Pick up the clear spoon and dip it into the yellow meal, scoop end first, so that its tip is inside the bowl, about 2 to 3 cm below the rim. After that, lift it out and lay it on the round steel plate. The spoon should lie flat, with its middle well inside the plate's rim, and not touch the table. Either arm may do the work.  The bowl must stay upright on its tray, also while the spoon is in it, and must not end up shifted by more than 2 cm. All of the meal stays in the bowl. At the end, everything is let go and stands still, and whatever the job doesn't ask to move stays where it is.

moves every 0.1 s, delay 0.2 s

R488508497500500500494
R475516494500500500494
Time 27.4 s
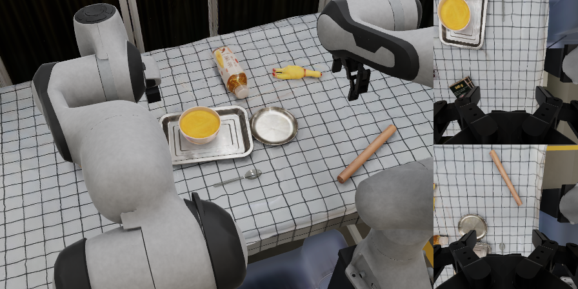C553 R563734457499600498527498404085e595646345 L443735424501600499526499404085e473646312

R469520492
R462527490500500500491
R459531489500500500491
R457533489500501500493
R467527491
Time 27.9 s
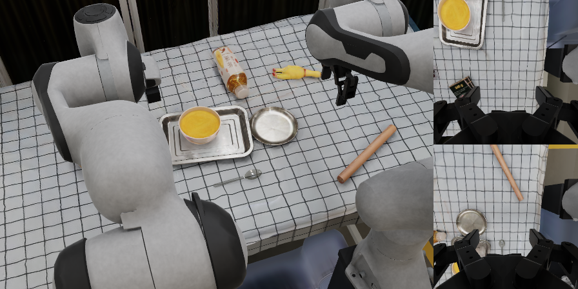C553 R555738455499600498528499404073e594646347 L443735424501600499526499404085e473646312

R467528491500501500489
R465529491500501501489
R460532490500501501491
R467527491
R467529491500501500489
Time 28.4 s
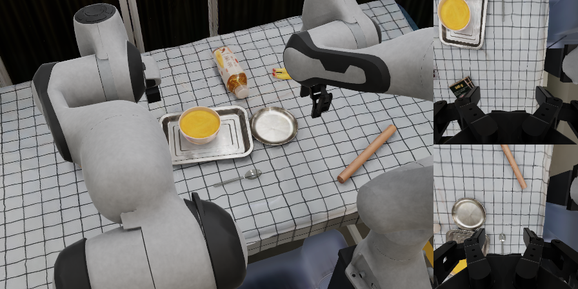C553 R542747452499600499529499404059e592643352 L443735424501600499526499404085e473646312

R465530491500501501489
R461534489500501501489
R469529490
R468531490499501500489
R467532490499501500489
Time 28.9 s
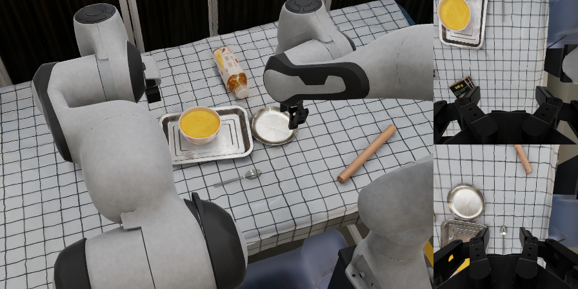C553 R531754450499600500530500404047e589641359 L443735424501600499526499404085e473646312

R461535489500501501492
R468529491
R466531491499501501492
R465532492499501501492
R461536491499501501492
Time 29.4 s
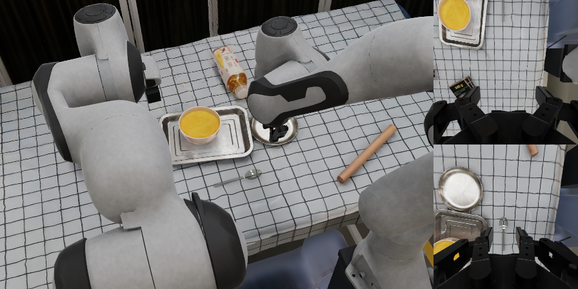C553 R521764447500600501531501405037e583639368 L443735424501600499526499404085e473646312

R468530492
R468533493
R468535494
R466538494
R471534494
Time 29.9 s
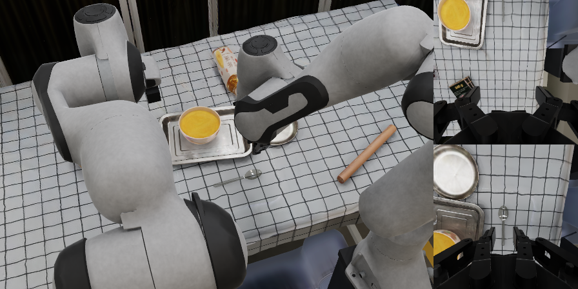C553 R511773444499600501530501405028e576639378 L443735424501600499526499404085e473646312

R474533495
R478530496
R480527497
R482524496
R484521496
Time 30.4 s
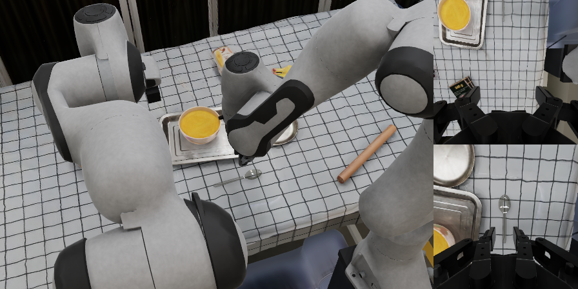C553 R503784443499600501530501405028e569641391 L443735424501600499526499404085e473646312

R486518496
R487516496
R488515497
R489515497
R490515497
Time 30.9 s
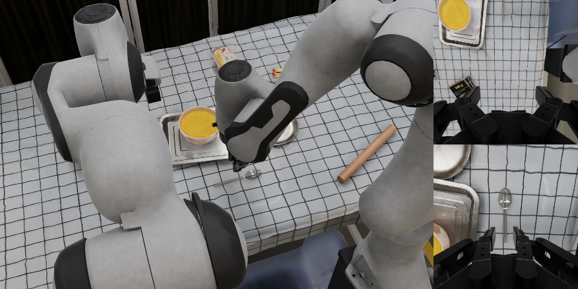C553 R500789442499600500530500405028e566643398 L443735424501600499526499404085e473646312

R492513498
R493510499
R495508500
R495506501
R496506500
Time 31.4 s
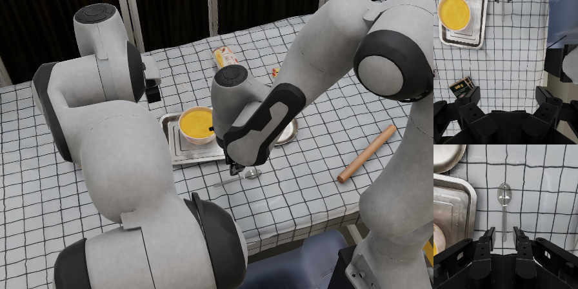C553 R498791441499600500530500405028e564644400 L443735424501600499526499404085e473646312

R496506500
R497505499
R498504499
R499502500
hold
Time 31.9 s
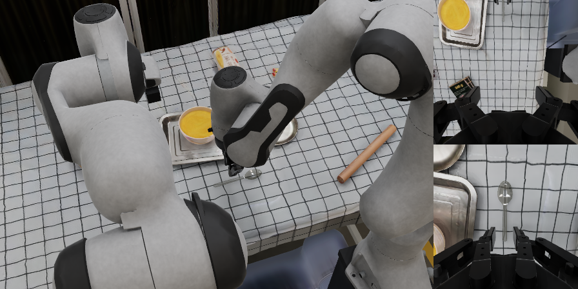C553 R497792441499600500530500405028e563645401 L443735424501600499526499404085e473646312

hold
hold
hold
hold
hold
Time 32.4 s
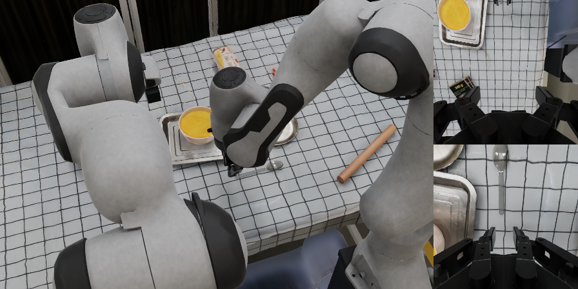C553 R497793441499600500530500404028e563645402 L443735424501600499526499404085e473646312

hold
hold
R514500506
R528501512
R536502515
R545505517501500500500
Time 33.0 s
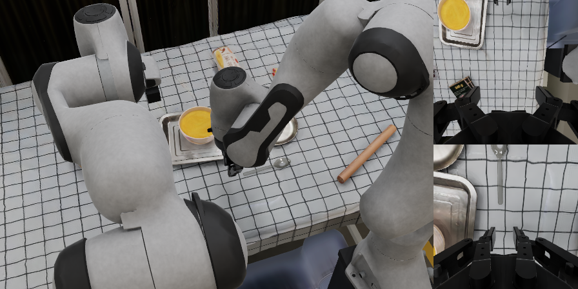C553 R498793442499600500529500404028e563645402 L443735424501600499526499404085e473646312

R547507517
R539506512
R533510509
R527513507
R520512505
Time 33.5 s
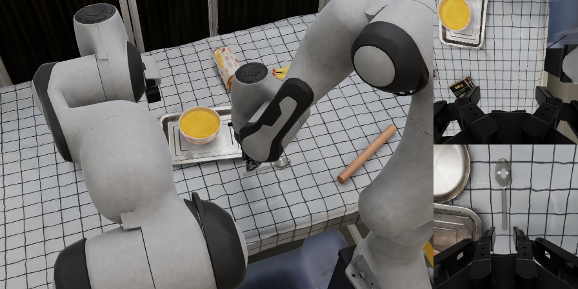C553 R511796448499600500526500404028e566645404 L443735424501600499526499404085e473646312

R515516503
R510518501
R508517500
R505517499
R503515498
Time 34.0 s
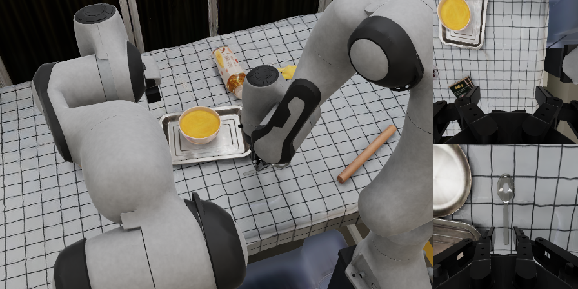C553 R516800450499600502529502404028e565646407 L443735424501600499526499404085e473646312

R501513498
R500511498
R499509499
R499508500
R498507501
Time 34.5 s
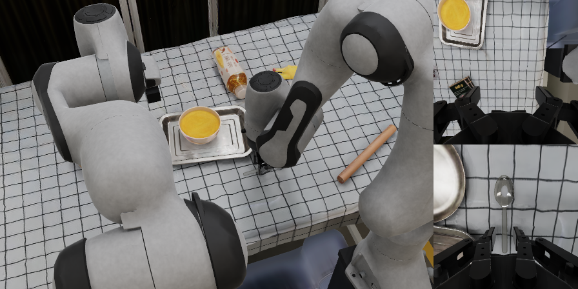C553 R517804449499600501529501404028e564648411 L443735424501600499526499404085e473646312

R498507501
R498507501
R498506501
R499504501
R499503501
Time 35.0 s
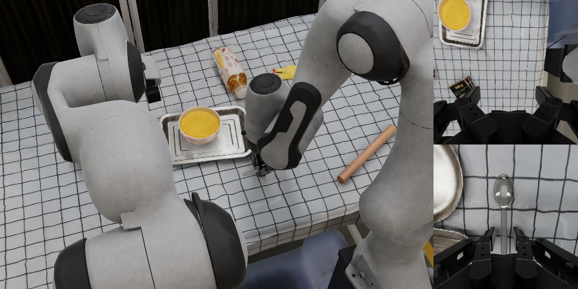C553 R517806449499600501529501404028e563649412 L443735424501600499526499404085e473646312

R499503501
R499502501
R499502500
hold
hold
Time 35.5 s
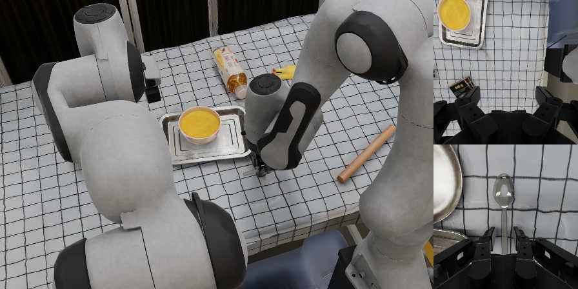C553 R517806450499600501529501404028e563649412 L443735424501600499526499404085e473646312

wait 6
R500501500499500500489
R500501500499500500489
R500501501500500500473
R499502505500501500482
R500502503500501500484
R500502503500501500492
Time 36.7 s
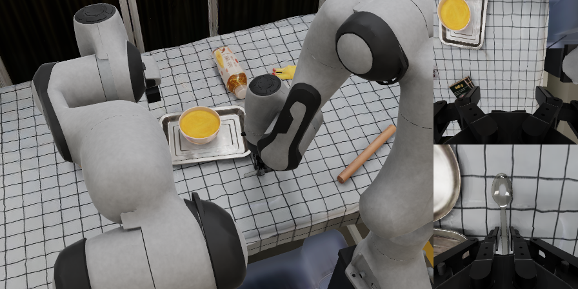C553 R517806449499600501529501404012e563649412 L443735424501600499526499404085e473646312

R501502501499500500492
R501502500499500500492
R501502500
R501502500
R501502500
R501502500
R501491500
R501481500
R499459502
R500438502
R496425507500492498492
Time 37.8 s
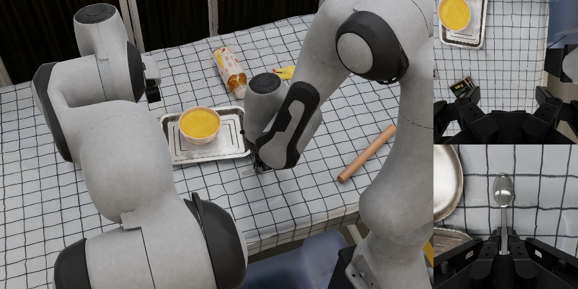C553 R516805450498600501527501404008e564648411 L443735424501600499526499404085e473646312

R493421510501485498492
R492435510501482498492
R492451508500482498492
R499472501499487497492
R503487496498492497492
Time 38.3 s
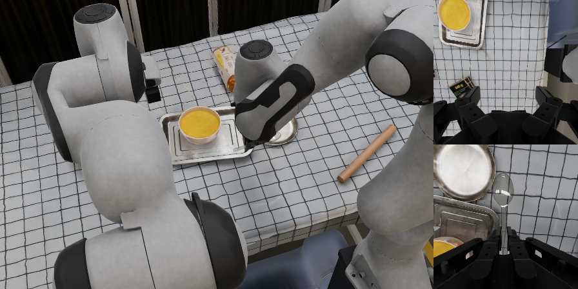C553 R509782457497600502538503408008e570642396 L443735424501600499526499404085e473646312

R507495492497495498492
R508497491497496498492
R508497492498497498492
R508496492498497498492
R507496493498498499492
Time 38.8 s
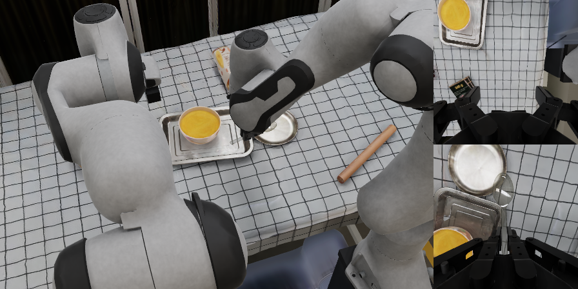C553 R508779457498600502543503410008e571641393 L443735424501600499526499404085e473646312

R506495495
R505495497
R504497498
R503499498
R502501498
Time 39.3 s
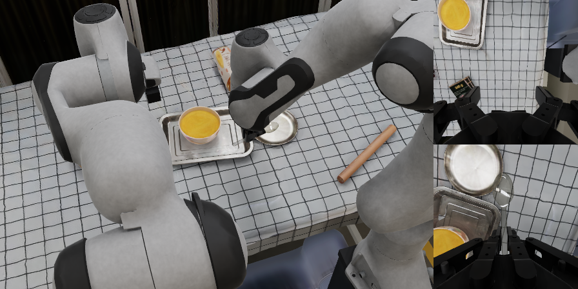C553 R509778456499600500545500411008e571641392 L443735424501600499526499404085e473646312

hold
hold
R498501501
R498500501
R498500501
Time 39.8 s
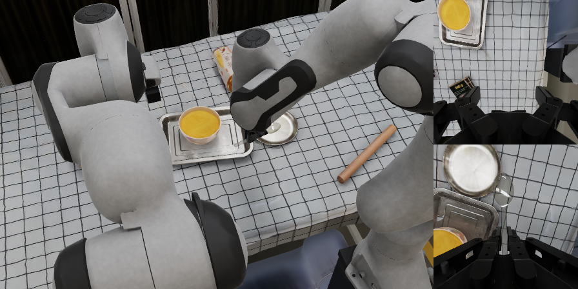C553 R510778455499600500545500411008e572640391 L443735424501600499526499404085e473646312

R498500501
R498500502
R498500502
R484495504498500505492
R469491507496500509492
R465489509495500510492
R458488510493499513492
R454488509491499516492
R461492507491498514492
R460492508490498515492
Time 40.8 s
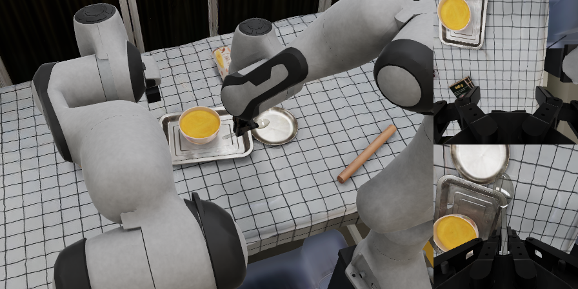C553 R500773458485599496543503410008e571641392 L443735424501600499526499404085e473646312

R459491508488497517492
R456489510487497520492
R456488513486498522492
R458490515486498523492
R459491516486498523492
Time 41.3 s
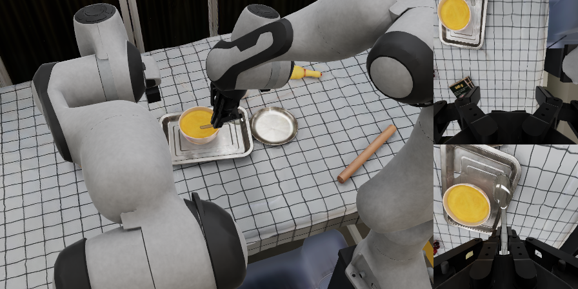C553 R488768460465593486543503410008e570642397 L443735424501600499526499404085e473646312

R459494517486497523492
R458496517486497524492
R457501519486497524492
R456505520486497525492
R459517521486498524492
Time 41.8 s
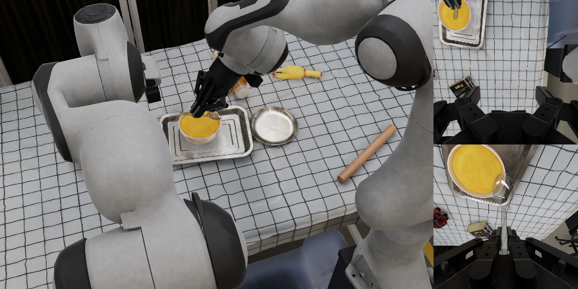C553 R475764465441576474542502409008e568646407 L443735424501600499526499404085e473646312

R463525522487498523492
R471526518490498518492
R482527515493498512492
R490524511496498508492
R494520508497498505492
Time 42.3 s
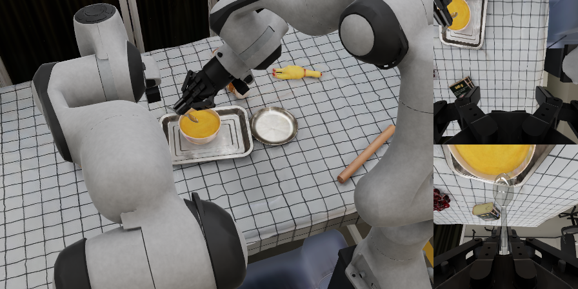C553 R464771472424554465542501409008e566655425 L443735424501600499526499404085e473646312

R496516506498498504492
R498513505498498503492
R499512504498498503492
R501512504498498503492
R502512504498498502492
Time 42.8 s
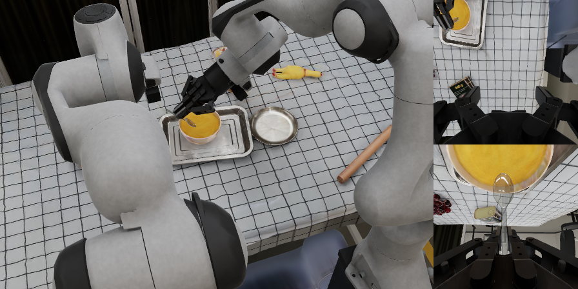C553 R464776474422552464543501410008e566661431 L443735424501600499526499404085e473646312

R502513504499498502492
R502512504
R501510503
R500508503
R500506502
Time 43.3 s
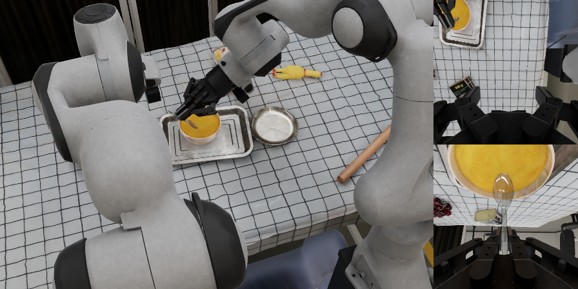C553 R465779474422551464543501410008e566662433 L443735424501600499526499404085e473646312

R500506502
R500506502
R500506502
R500505502
R500505501
R500505500
R500505500
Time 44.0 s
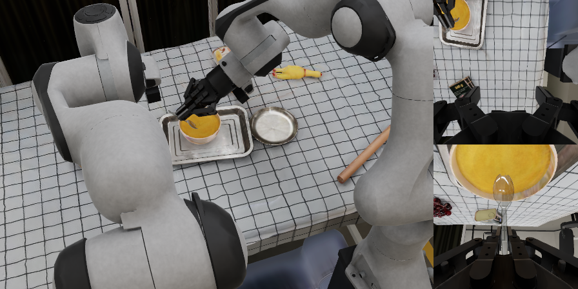C553 R465779475421550463543501410008e566663434 L443735424501600499526499404085e473646312

R501504500
R501503500
R502503499
R502503499
R502503499
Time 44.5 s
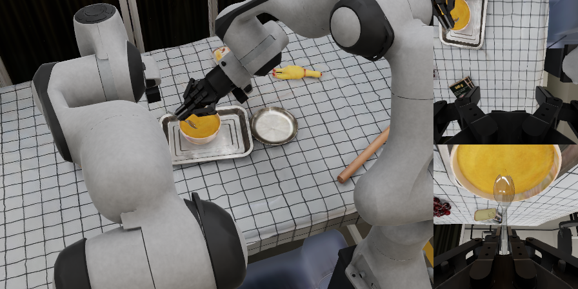C553 R465780475422549462544501410008e566664435 L443735424501600499526499404085e473646312

R502503499
R501502499
R501502499
R501502499
R501502500
R501502500
R501502500
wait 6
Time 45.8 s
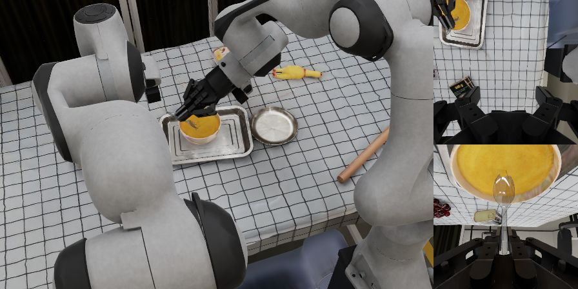C553 R465780475422550462544501410008e566664435 L443735424501600499526499404085e473646312

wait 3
R500498499
R500498499
R500498499
R495488497
R490479495
R501470495501499497492
R513462496503497493492
R528465498506495489492
R540470500508493486492
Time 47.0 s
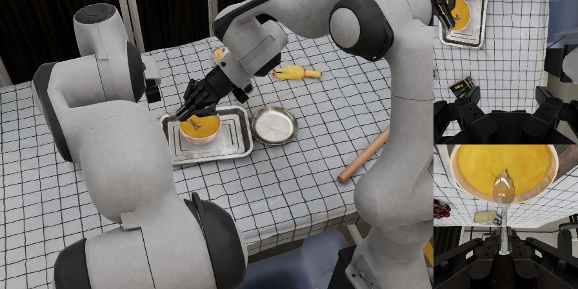C553 R465780475423552462545501411008e566663434 L443735424501600499526499404085e473646312

R539477499507494487492
R541484498508493486492
R542489497508492484492
R530490495506494488492
R530492496508494487492
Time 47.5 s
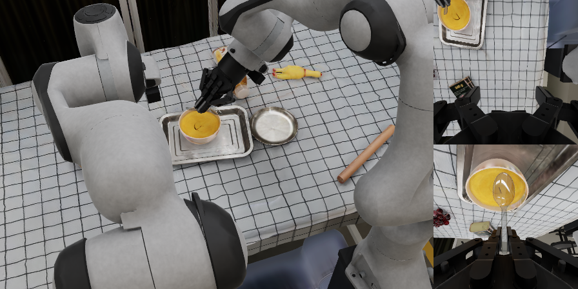C553 R480775478437569463553502415008e568655425 L443735424501600499526499404085e473646312

R533494497510493485492
R539499499512492482492
R542500500514492482492
R543503501515491482492
R543506501516491482492
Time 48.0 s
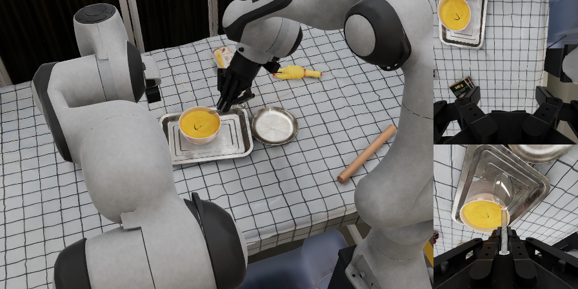C553 R496778479459585468563501422008e569651419 L443735424501600499526499404085e473646312

R543509500516492483492
R542512500516492484492
R531508498512495489492
R529512498511496490492
R529516500512496490492
